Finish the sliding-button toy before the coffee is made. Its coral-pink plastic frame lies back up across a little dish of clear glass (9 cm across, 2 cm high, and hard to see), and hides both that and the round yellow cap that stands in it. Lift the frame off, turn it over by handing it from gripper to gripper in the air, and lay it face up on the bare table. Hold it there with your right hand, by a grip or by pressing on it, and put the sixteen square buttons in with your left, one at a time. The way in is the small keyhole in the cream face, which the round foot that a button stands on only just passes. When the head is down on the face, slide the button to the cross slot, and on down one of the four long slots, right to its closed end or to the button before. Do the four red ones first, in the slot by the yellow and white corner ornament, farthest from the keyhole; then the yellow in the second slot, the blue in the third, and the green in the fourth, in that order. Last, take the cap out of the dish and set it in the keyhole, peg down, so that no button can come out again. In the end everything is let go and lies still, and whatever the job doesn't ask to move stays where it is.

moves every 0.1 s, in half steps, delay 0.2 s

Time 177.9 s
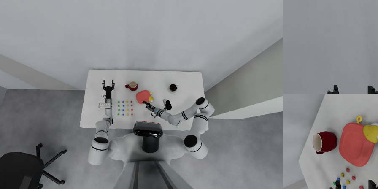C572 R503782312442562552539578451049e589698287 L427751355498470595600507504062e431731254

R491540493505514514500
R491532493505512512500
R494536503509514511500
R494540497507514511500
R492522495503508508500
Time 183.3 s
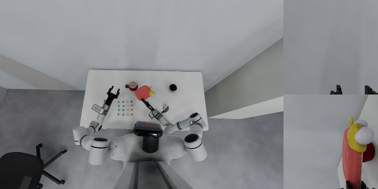C572 R497772320433518572518598493018e588721272 L446748335547484587587491452051e400716242

R515468483532480495490 L531488465494528497500
R515466483534480495490 L531490463494530495500e488486497
R513466483532480497490 L531492465494528497500e492490495
R515468483532480495490 L531498463492528499500
R512466481532480495490 L531494463492528497500
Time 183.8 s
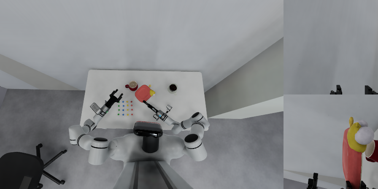C572 R500765315421502561521595524018e591718273 L455745326567487573571483432051e396711244

R512466481532480495490 L531490465494528497500
R512468481532480497490 L531492465492528495500
R514468481532480497490 L531492465494528495500e503500506
R512468481532480495490 L531490465494528497500e505504506
R512468481532480495490 L535496461492528497500
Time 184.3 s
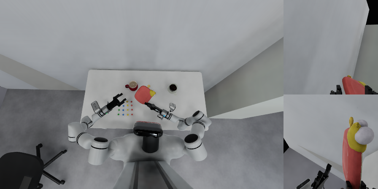C572 R503758309411490544517583553018e592715275 L463743317583488555550473418051e396709249

R514468481532480495490 L533492463492530495500
R514468479532480497490 L533492465494530495500
R514468481534478497490 L537490463494528495500
R512470481530480495490 L535492465494526495500e517512515
R511474485524484496490 L526494472494522495500e519516510
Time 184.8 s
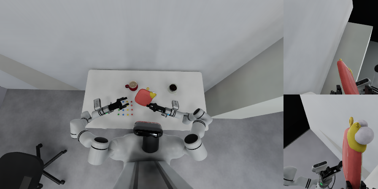C572 R506750303404484523508564577018e592712278 L471742307594487533527464410051e398710253

R509480487520488498490 L522498476496518496500
R505488494512494499490 L515498487498510498500
R503490494508494499490 L511498489498508498500
R505488494510492499490 L513498485496510498500
R506488495512494499490 L513496487498510498500
